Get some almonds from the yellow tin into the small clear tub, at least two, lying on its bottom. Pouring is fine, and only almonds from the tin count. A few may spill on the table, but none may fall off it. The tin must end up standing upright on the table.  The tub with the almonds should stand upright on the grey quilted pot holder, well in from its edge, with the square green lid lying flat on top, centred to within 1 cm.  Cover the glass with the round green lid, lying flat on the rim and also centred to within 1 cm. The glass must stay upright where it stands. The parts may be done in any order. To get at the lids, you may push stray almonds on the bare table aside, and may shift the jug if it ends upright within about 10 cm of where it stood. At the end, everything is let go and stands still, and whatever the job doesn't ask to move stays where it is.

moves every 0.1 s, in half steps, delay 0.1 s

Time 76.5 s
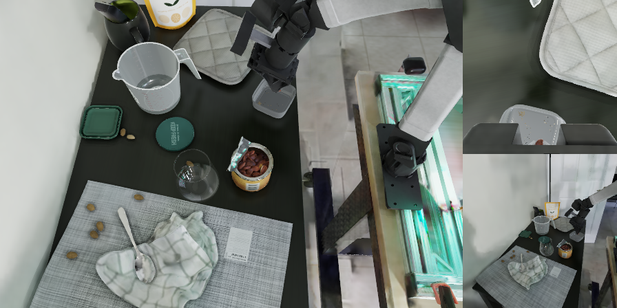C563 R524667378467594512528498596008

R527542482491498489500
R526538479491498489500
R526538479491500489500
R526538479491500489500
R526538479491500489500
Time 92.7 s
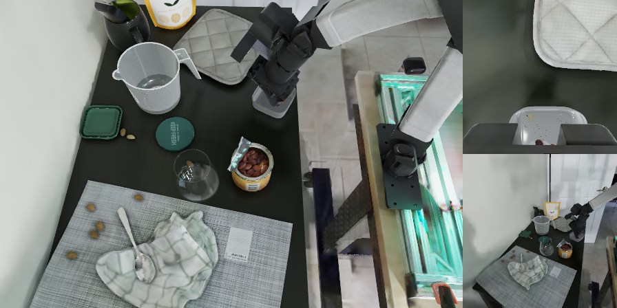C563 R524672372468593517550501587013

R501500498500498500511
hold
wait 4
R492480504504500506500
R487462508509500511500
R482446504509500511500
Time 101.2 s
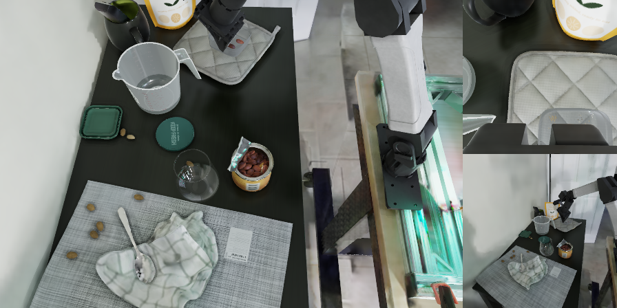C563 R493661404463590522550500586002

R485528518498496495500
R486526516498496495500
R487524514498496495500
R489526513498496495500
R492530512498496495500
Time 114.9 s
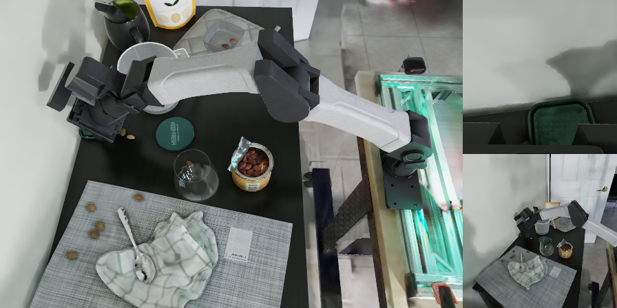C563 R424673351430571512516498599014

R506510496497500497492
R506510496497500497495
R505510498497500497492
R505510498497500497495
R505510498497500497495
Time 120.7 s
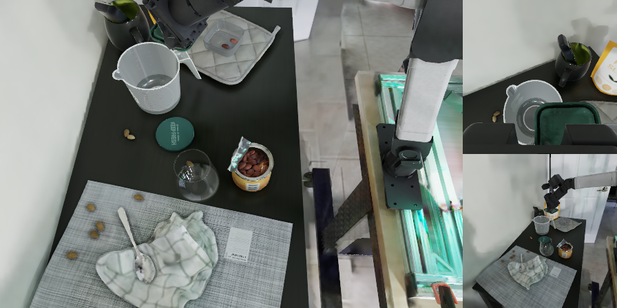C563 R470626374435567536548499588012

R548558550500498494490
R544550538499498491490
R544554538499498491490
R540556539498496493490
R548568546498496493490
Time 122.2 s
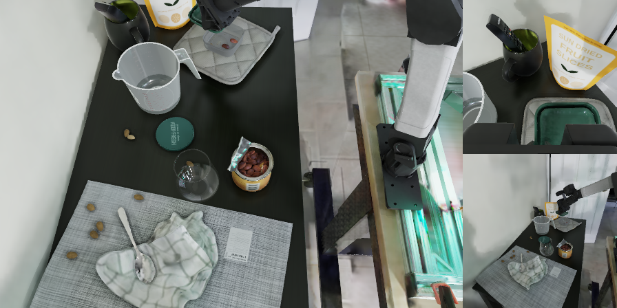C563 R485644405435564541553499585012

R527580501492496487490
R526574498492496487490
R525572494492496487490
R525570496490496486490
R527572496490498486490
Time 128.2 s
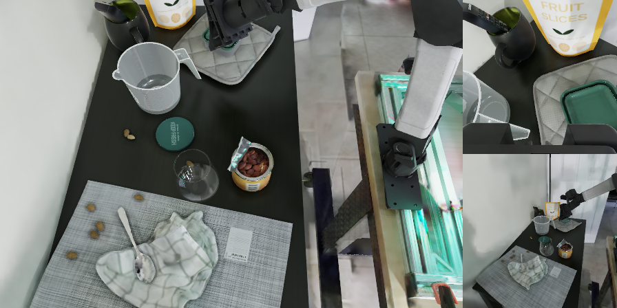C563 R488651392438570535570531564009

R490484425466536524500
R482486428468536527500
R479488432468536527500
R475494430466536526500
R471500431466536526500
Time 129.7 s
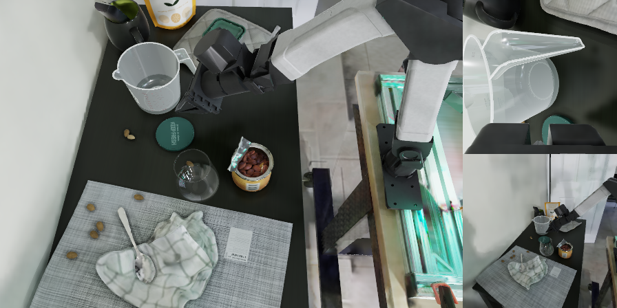C563 R468660357432566531567573491000

R495518477485514506500
R498518476488512504500
R496516475490510505500
R495512477492508506500
R497510478492508506500
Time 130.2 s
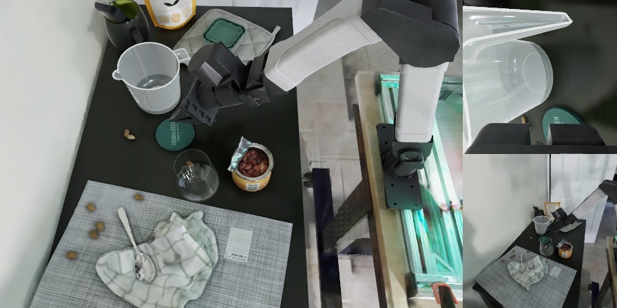C563 R465663354433567532564574480000

R498508480492508504500
R500508483492506504500
R498508487494506506500
R499504489496504505500
R504502489
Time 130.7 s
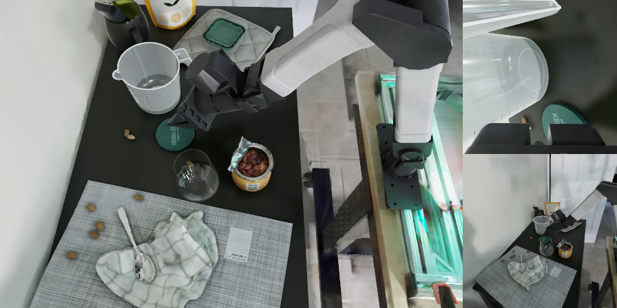C563 R464664353432566532561575474000

R506502487
R506504487
R506504487
R508504490
R508504494
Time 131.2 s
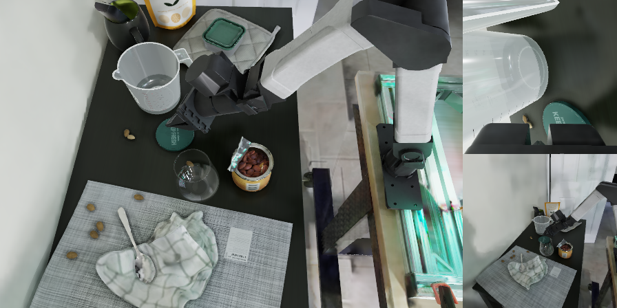C563 R464665352432566532561575473000

R503498499
R500494500
R498492499
R498492499
R498492499
R500494500
R500494500
R500494500
R498494499
R498492499
R495508502
R492522506
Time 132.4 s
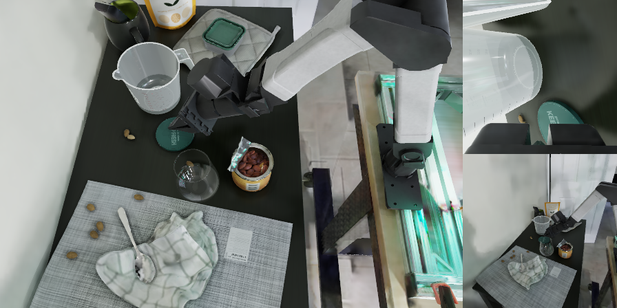C563 R465666351432566532561575473000

R492534506
R498552506498500493500
R502564505497500490500
R500556506499500491500
R500548506498500493500
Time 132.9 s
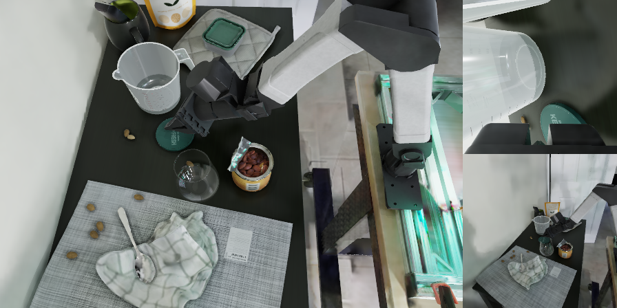C563 R462668352430564532558577474000

R500546506498500493500
R498546506498500493500
R498544506498500493500
R498536506
R498528506
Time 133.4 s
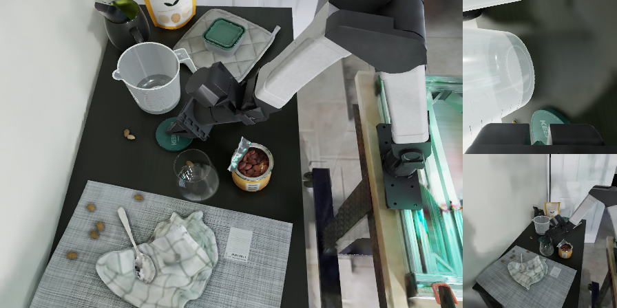C563 R462672352431565532560576474000

R498522506
R498522506
R499524504
R499524504
R497518503
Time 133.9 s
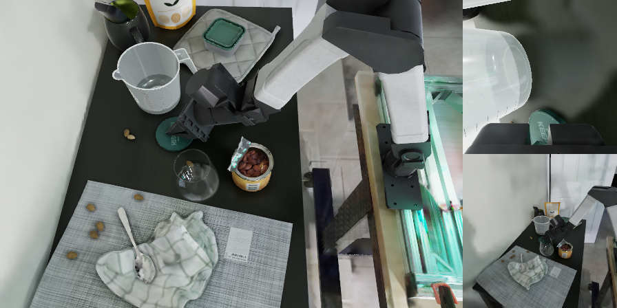C563 R462672352431565532559576474000

R499518502
R501516503
R506516502
R506516500
R508516501
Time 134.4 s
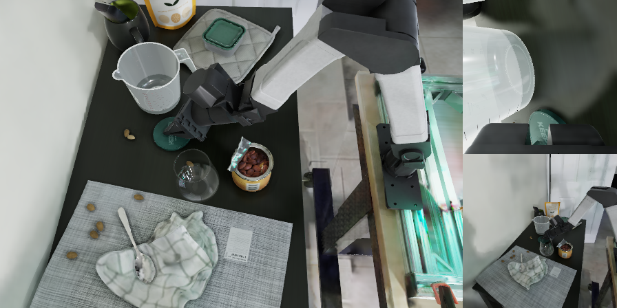C563 R461672352430564532559577474000

R508514501
R508514501
R508514501
R508514501
R508512501
R508512501
R508512501
R508512501
R508514501
R508514501
R535510502499490496500
R564506505499480496500
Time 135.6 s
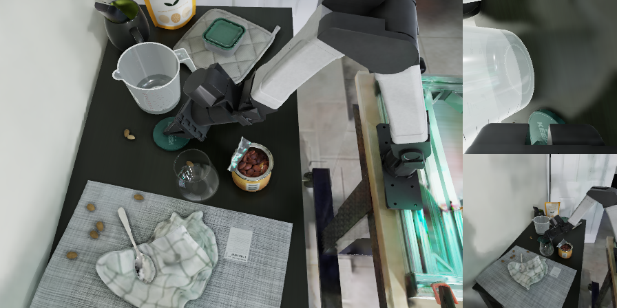C563 R461672352430564530559577473000

R594508505502472494500
R609508502505468491500
R584508495504472493500
R584508491506470494500
R591508489506468494500
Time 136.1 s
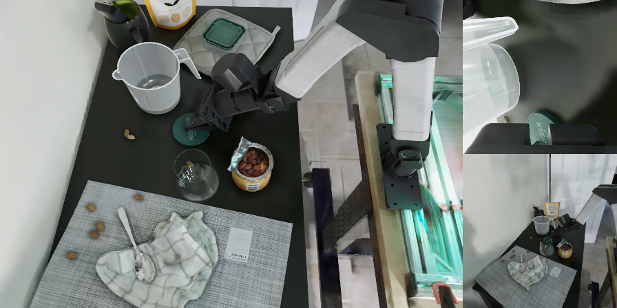C563 R474672355426565519562576480000

R582508488506474494500
R584508489506472494500
R592508489506470494500
R582508490506474496500
R584506491508472496500
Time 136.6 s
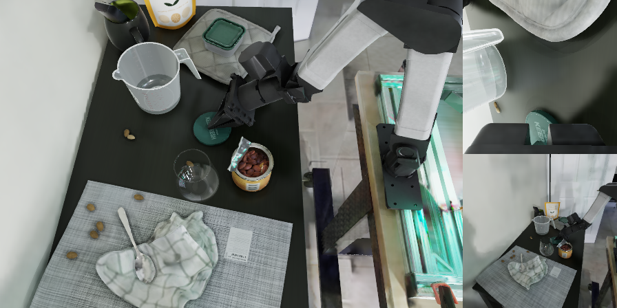C563 R487672356424565508564576488000

R591508489508470494500
R579506491510474497500
R581506492511472498500
R589506493511470498500
R578506495511476498500
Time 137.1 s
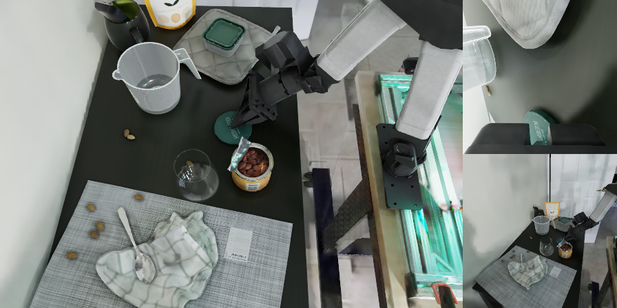C563 R502672355424565494565576497000

R580506496515474499500
R585506498516470497500
R574506500518476498500
R568506504523474501500
R568508506523474501500
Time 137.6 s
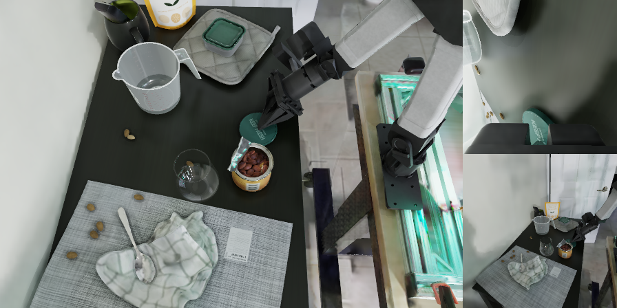C563 R516672354426565480565576503000

R566508510523476501500
R543506517529482502500
R533508522532482500500
R532508524530486498500
R531508527530488500500
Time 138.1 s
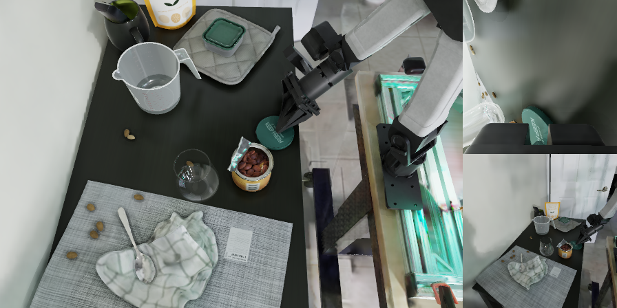C563 R526672352428563471564577507000

R526508530530488500500
R523508531530488498500
R519508532528490497500
R517508531528490497500
R519508532526492498500
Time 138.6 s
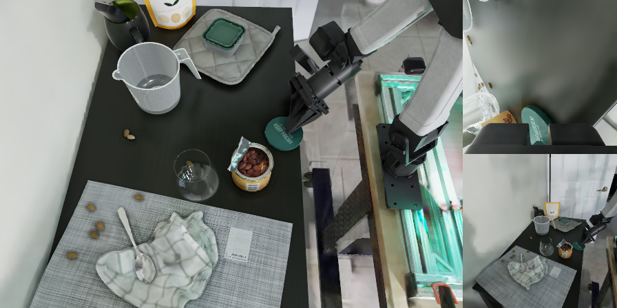C563 R531672352429563468562577512000

R514508532526492498500
R508508532527494496500
R504508531527496496500
R504508531525498496500
R502506530525498496500
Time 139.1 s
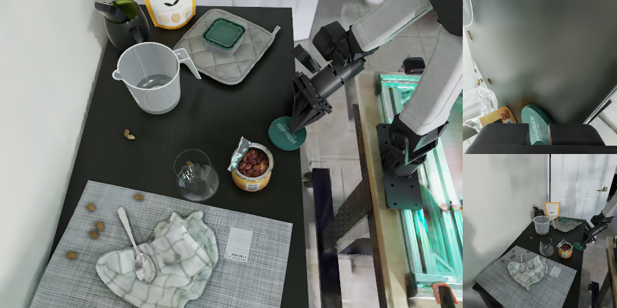C563 R533672352429562467561578515000

R502506530523498493500
R502506530523500493500
R503506528521500494500
R502508524516500495500
R500506517510500495500
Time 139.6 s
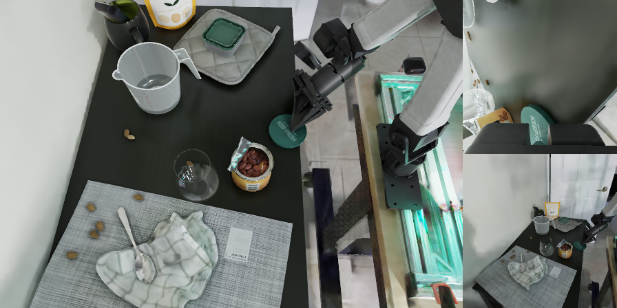C563 R533672354429564470561576521000

R502506511508502496500
R502506507506502496500
R503506503
R504506501
R503506499
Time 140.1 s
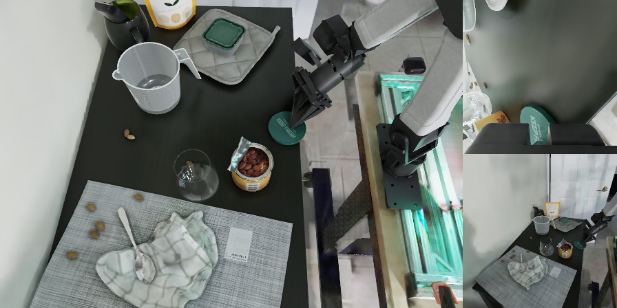C563 R533672356430566473562575523000

R503506499
R503506499
R503506499
R503506499
R503506499
R503506499
R503506499
R497488508508500503500
R494472519516500508500
R487452525527500514500
R479432524528500522500
R492442506505498529500
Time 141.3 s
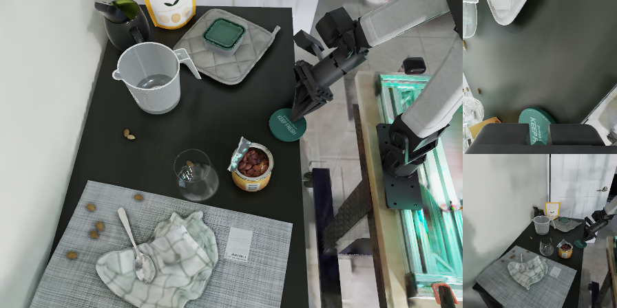C563 R533669362430571486563569536000

R510464484479496531500
R524482468459492533500
R521482463455488538500
R514476471460488543500
R508470482467490548500
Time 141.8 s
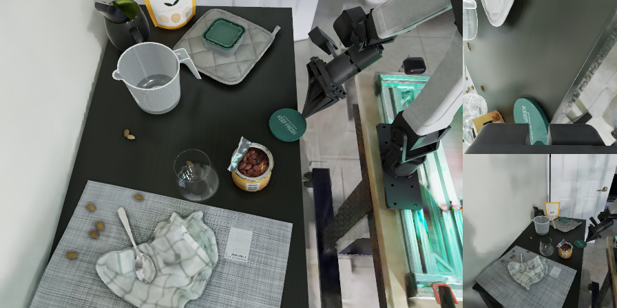C563 R542671360428565476561576523000

R494468492478494545500
R487474500490498541500
R484476505497502535500
R485478506492504529500
R487476502488506528500
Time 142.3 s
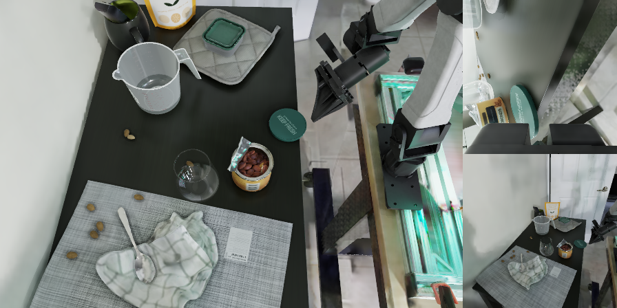C563 R547673360424558469553582522000

R484478503489506526500
R484478503489508526500
R478480501490508524527
R477480500488508523527
R473476499488510521521
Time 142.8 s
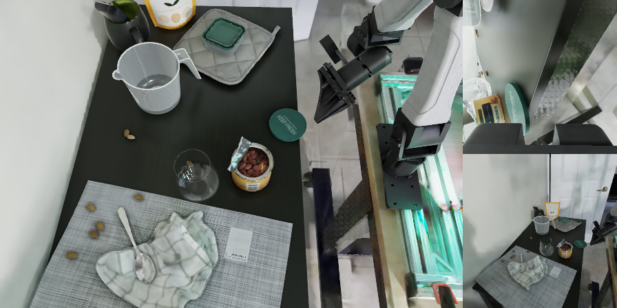C563 R549675361424556468551583523027

R473474499488510521500
R473470499488510521500
R473470497487510521500
R473470499488510521500
R473472499488510521500
R475472500488510521500
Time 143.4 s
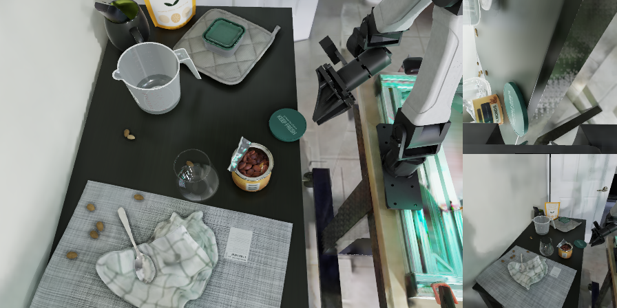C563 R548675361423556468551583523026

R477474500489510520500
R480476502492508516500
R485480501494506513500
R489486501495504509500
R494492500496502505500
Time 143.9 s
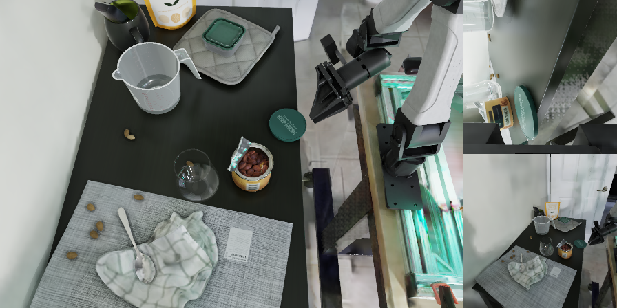C563 R546672361418548469545588518026

R497496501
hold
hold
hold
hold
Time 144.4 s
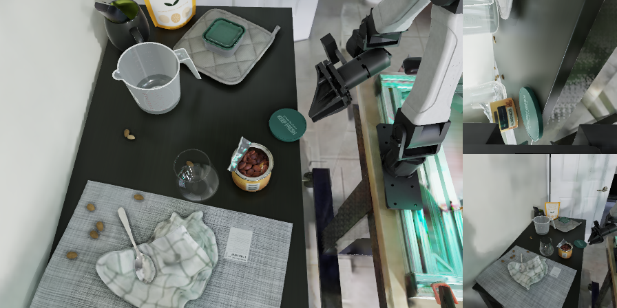C563 R545672361417546469543589516026

hold
R492506497
R487510495
R483512494
R481510487
R484508480494500498500
R485508476492502497500
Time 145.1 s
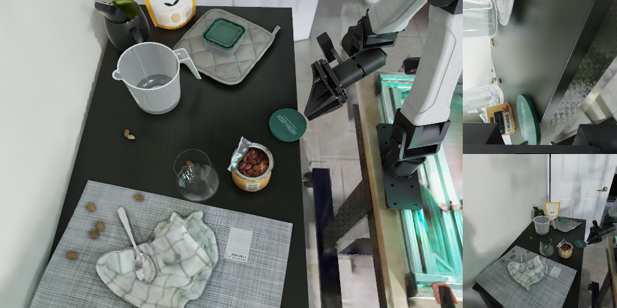C563 R542674362417548470544588519026

R484508478492502497500
R488502481492500499500
R493498483494500500500
R497500484
R499500485
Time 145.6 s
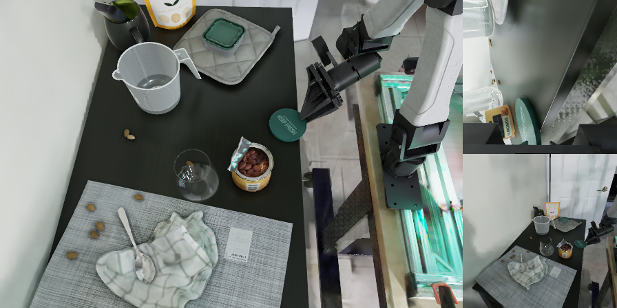C563 R541674361418548470545588517026

R499500485
R499502485
R498500489
R498500495
R499498497
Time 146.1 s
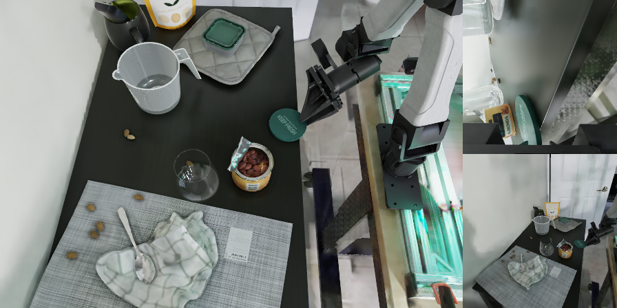C563 R540675359418547469545588516026

hold
hold
R499498502502500501495
R499498502502500501495
R499498502502500501490
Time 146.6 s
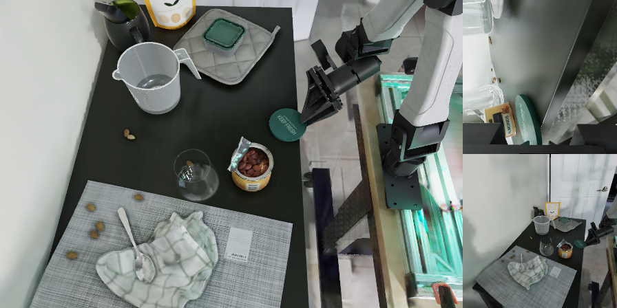C563 R540675359418547469545588515021

R499498502502500501491
R499498502500500500491
R502502501501500498495
R502502501501500498495
R502502501501500498495
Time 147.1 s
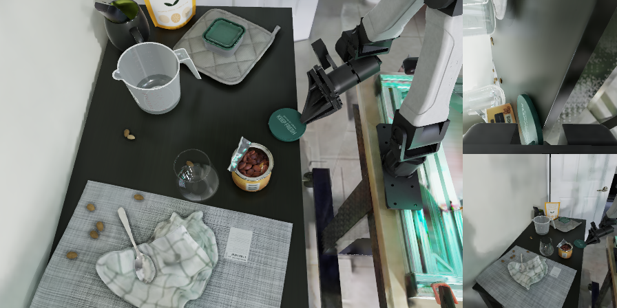C563 R540674359417547469544589515009

R502502501501500498495
R502502501501500498495
R498472499498500506505
R494442498495500513500
R482410498493500525500
R468392506497500535500
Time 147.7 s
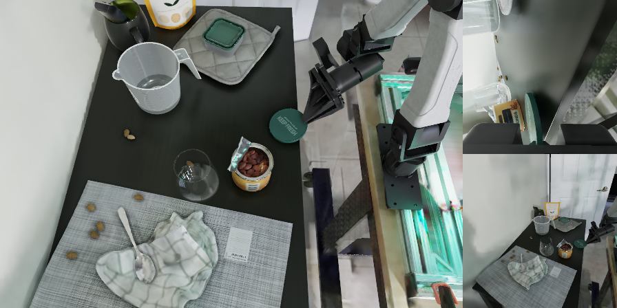C563 R540667357416543466542590510006

R470420513502500530505
R478452516505500523500
R487478513504502514500
R492484510503502510500
R492486510501500509500
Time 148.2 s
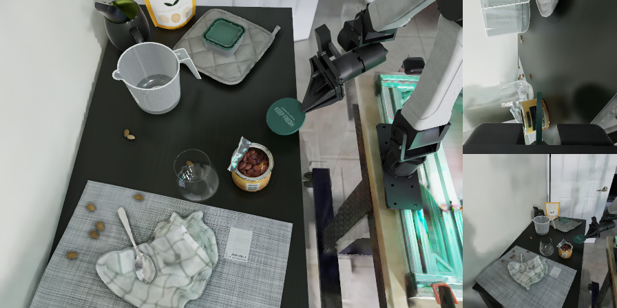C563 R537659357412534466533594510005

R493488508502500507500
R495492509502500507500
R496496507
R499498504
hold
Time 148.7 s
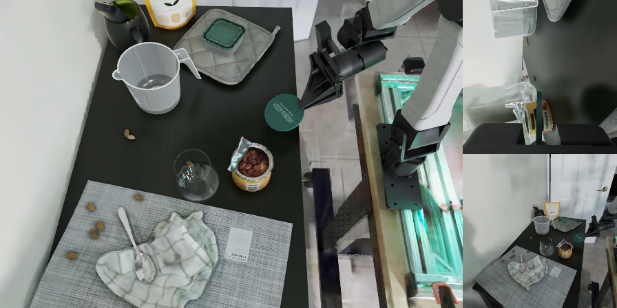C563 R536657358411532467529595511005

hold
R500504500
R500504500
hold
hold
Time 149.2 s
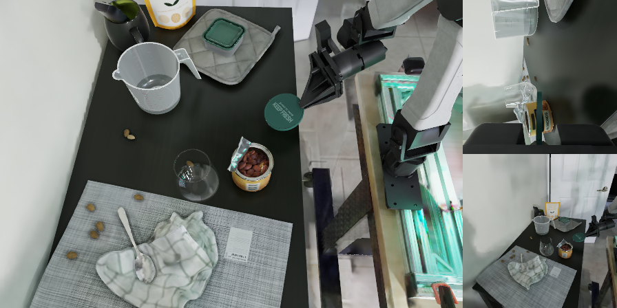C563 R536657358411531467529595511005

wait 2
R470470481498490506500
R440436465497480516500
R416410448495474520500
R408392447490476522500
R419400445480480514500
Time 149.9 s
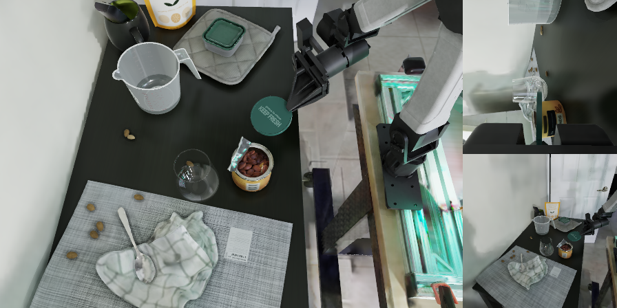C563 R523649353414525455515596524005

R437416436465484503500
R451436433460486493500
R476458445459492484500
R472468446462490483500
R461476447472486490500
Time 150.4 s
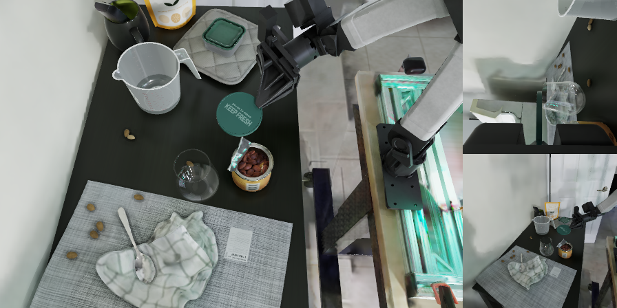C563 R510637344419513444502598520005

R447480439472482490500
R467498453467488478500
R462510462470490477500
R448514467481490487500
R438516466484488492500
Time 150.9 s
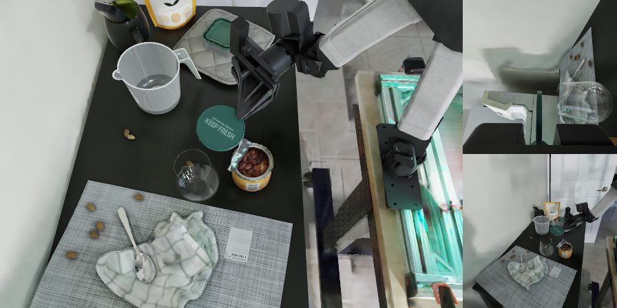C563 R500635334428506431497599513005

R446512473486490491500
R456512481487494489500
R463512485492496493500
R468514487493498496500
R474514491495500496500
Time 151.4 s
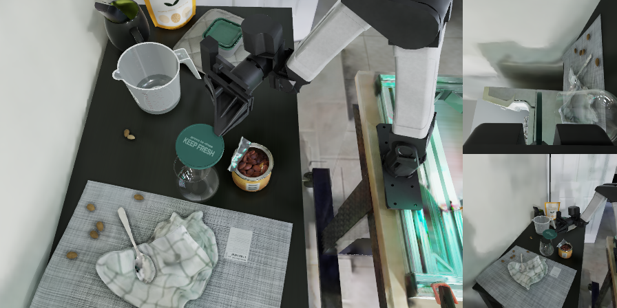C563 R491639329434504425497600508005

R477510492495500496500
R479508495
R479506495496500499500
R481506494
R481508494497500497500
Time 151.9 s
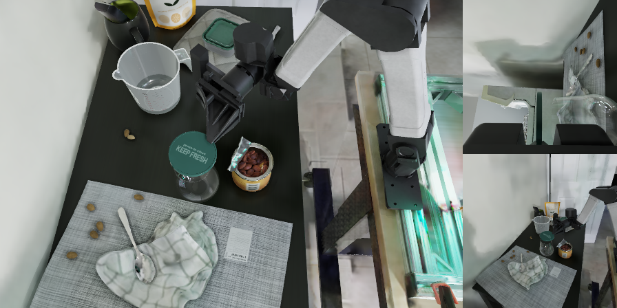C563 R488641327436503423497600506005

R485506495
R487502500
R491500501
R493500502
R493500502
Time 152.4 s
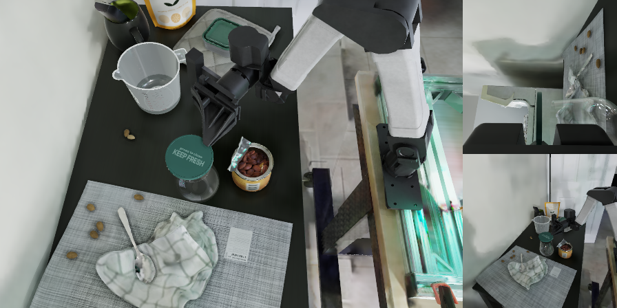C563 R487642326437503422498600505005

R493500502
R496500501
hold
hold
hold
hold
